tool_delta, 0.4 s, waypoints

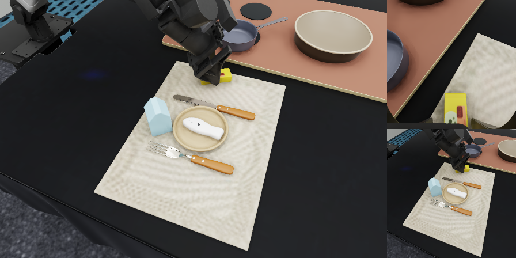R 42 450 496, 69 72 11, 15 1 -99, 57. Camera 468, -1 82 58, 100 2 0

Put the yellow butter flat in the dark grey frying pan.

R505503501499502500499
